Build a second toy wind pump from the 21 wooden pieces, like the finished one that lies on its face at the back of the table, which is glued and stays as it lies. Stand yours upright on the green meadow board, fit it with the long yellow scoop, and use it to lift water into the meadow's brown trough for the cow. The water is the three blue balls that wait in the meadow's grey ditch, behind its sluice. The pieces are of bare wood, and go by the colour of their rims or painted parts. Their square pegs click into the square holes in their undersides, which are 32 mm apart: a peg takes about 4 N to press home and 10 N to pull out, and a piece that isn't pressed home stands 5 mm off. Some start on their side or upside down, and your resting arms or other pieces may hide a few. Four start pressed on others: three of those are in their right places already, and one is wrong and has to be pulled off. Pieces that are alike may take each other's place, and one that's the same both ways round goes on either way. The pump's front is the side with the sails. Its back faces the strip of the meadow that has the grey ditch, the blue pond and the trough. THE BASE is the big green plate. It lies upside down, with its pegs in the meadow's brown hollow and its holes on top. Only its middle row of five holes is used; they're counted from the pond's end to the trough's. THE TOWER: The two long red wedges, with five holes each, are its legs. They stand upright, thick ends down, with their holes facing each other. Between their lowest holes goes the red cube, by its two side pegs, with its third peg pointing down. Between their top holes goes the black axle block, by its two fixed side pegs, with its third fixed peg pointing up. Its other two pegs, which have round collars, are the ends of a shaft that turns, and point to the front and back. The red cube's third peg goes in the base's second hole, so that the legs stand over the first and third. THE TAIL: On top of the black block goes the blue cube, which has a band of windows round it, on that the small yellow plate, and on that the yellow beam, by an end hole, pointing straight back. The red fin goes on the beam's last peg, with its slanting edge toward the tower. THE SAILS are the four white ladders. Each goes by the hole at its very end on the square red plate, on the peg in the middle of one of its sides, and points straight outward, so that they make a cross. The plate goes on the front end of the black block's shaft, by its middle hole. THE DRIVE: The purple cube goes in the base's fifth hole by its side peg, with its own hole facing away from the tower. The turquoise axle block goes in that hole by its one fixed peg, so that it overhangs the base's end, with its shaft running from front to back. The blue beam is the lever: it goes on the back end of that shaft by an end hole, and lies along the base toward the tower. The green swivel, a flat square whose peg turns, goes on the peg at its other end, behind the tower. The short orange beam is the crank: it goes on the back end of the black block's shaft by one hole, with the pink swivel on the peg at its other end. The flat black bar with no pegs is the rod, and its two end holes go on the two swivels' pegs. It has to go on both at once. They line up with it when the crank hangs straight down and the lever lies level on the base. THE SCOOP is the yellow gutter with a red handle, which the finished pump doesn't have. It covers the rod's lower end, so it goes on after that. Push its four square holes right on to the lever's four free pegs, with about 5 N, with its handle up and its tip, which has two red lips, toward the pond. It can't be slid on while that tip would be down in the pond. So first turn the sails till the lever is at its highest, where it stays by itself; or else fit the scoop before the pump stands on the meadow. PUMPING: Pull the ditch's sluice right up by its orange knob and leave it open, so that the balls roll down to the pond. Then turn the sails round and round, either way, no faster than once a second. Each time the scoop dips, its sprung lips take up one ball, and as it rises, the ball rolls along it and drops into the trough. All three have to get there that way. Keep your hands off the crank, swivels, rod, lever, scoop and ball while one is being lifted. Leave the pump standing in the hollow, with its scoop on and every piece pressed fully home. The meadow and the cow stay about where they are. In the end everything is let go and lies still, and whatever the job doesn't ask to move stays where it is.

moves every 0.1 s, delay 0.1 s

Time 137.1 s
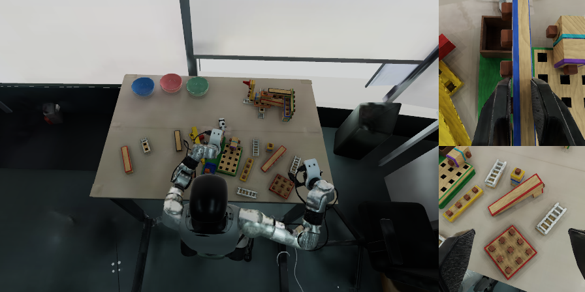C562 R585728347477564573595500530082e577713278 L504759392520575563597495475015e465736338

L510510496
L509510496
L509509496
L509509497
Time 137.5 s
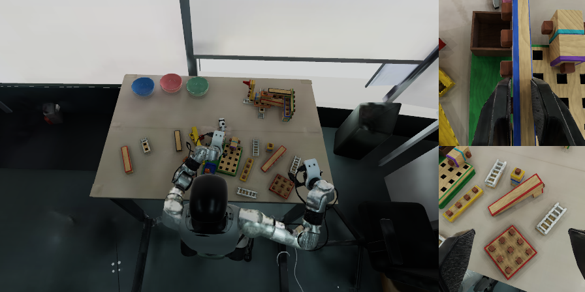C562 R585728347477564573595500530082e577713278 L506761391520575563597495475015e466737337

L507508497
L505506497
L504505497
L504504497
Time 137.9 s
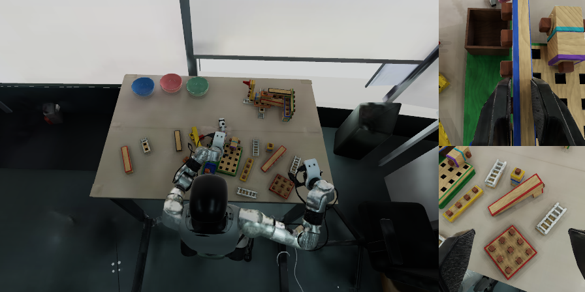C562 R585728347477564573595500530082e577713278 L507762391520575563597495475015e466738337

L504504497
L504503497
L504502498
L502502499
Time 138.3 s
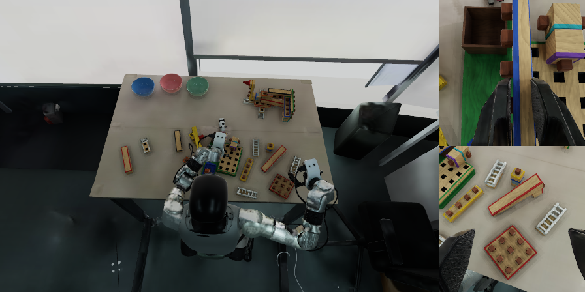C562 R585728347477564573595500530082e577713278 L508763391520576562597495474015e467738337

hold
hold
hold
L502502499500501501490
L504503499501501502490
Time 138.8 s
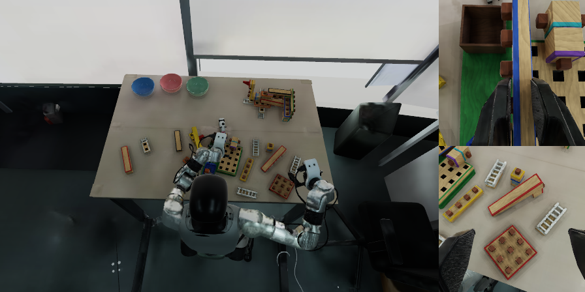C562 R585728347477564573595500530082e577713278 L508763391520576562596496474015e467738337

L505505499502500503490
L505504499502500503490
L504506499
L503507499
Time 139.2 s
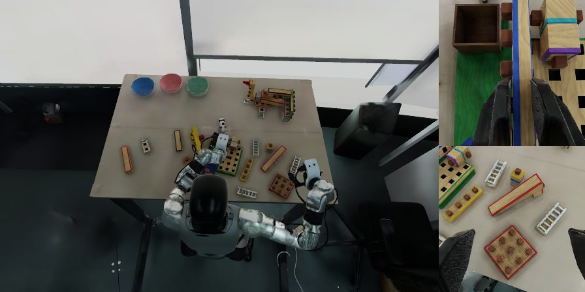C562 R585728347477564573595500530082e577713278 L510765390518575564596499473015e468738336

L502506499
L501505500
L501504500
L500503500
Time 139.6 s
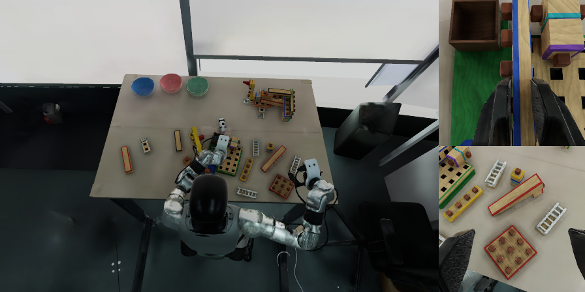C562 R585728347477564573595500530082e577713278 L510767390518575564596500474015e469739336

L500502499
hold
hold
hold
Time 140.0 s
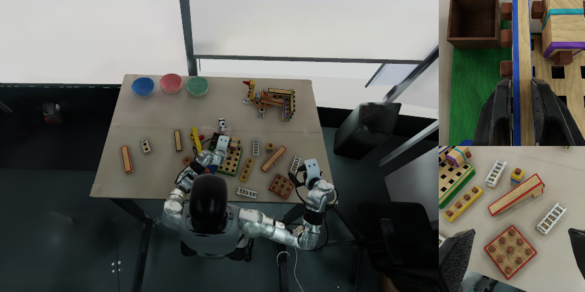C562 R585728347477564573595500530082e577713278 L510768390517575563596500474015e469739336

hold
L502499500
L502499500
L502500500
L502500500
hold
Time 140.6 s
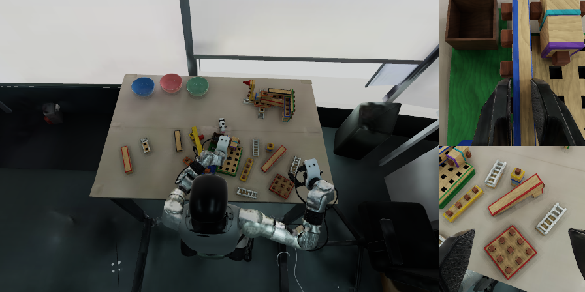C562 R585728347477564573595500530082e577713278 L511767390518575564596500473015e469739336

L501500500
L501500500
L502500500
L502499499
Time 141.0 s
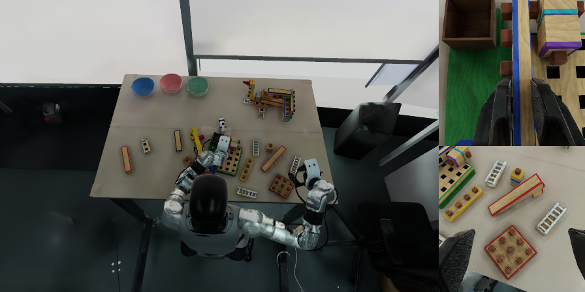C562 R585728347477564573595500530082e577713278 L512767389518575564596500474015e469739336

L503499499
L504500499
L504500499
L503500499
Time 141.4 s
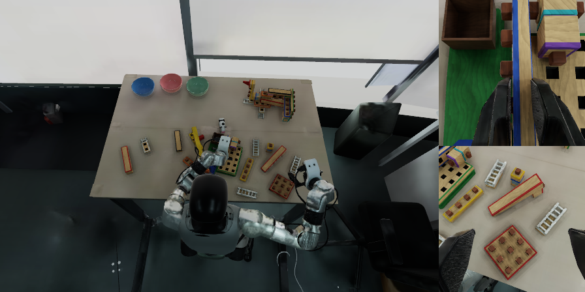C562 R585728347477564573595500530082e577713278 L512767389517575564597500474015e470739336

L503500499
L503500499
L502500499
L502500499
L502500499
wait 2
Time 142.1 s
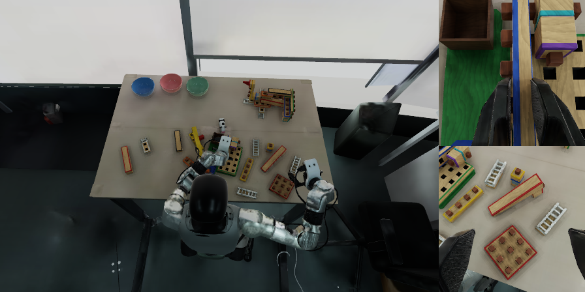C562 R585728347477564573595500530082e577713278 L513767389517575564597500474015e470739336

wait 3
L501500499
L502500499500501499490
L503500499
L504500499
L504500499
L504500498
L504500498499501499490
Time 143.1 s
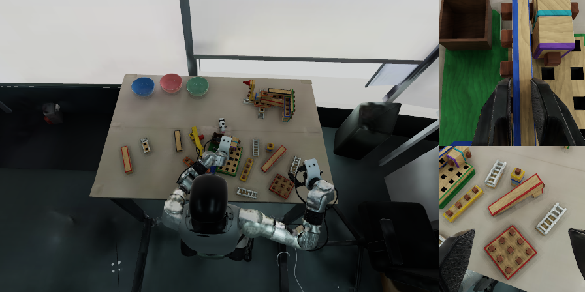C562 R585728347477564573595500530082e577713278 L513767389517575564597500474015e471739335

L506499498
L506500498
L505500498
L505500498
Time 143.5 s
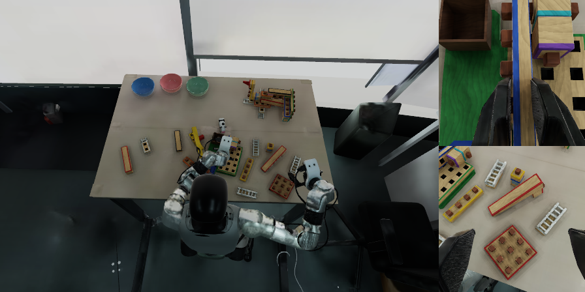C562 R585728347477564573595500530082e577713278 L513767389517575564597501474015e471739336

L505500498
L505500498
L505499497
L504500498
L504500498
L504500498
L500500500500500500490
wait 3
L500500500500500500523
L500500500500500500523
L497500501501499501517
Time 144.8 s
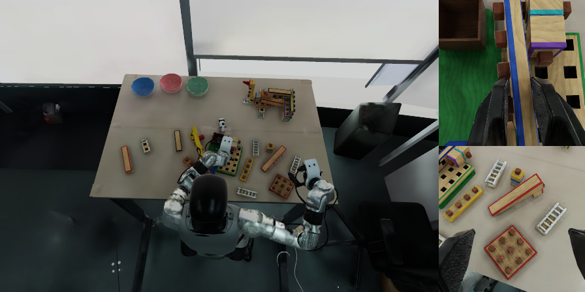C562 R585728347477564573595500530082e577713278 L517767387521575562596497471035e471739335

L492500504501497502500
L493500504501498502500
L495501503
L497501502
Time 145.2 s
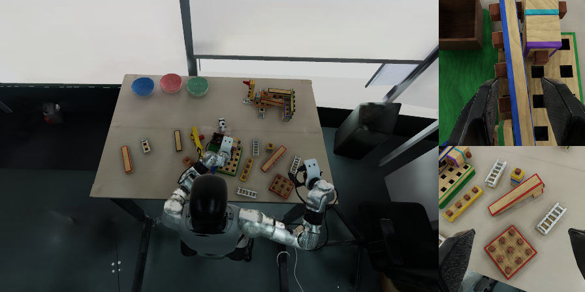C562 R585728347477564573595500530082e577714278 L515767388519575563596499472037e472739335

R509501505502507502500 L495489497
R517502509504514505500 L492478492501499501500
R520504509505516506500 L484474485503502498500
R518506507503515506500 L476480481505505496500
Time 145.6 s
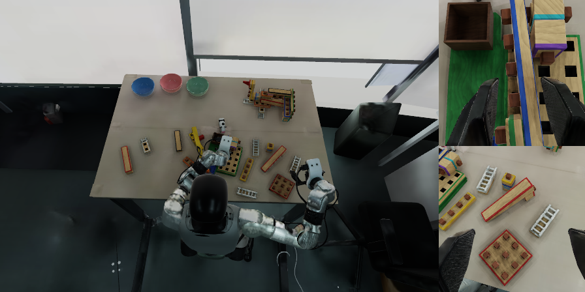C562 R589727349484559579598502518082e578715279 L511762386517574565596501474037e469740335

R516506507503513505500 L471482480507507496500
R514506508502513505500 L472482480509508495500
R513507508502513505500 L471484480510508495500
R512507508502512506500 L469487480510508495500
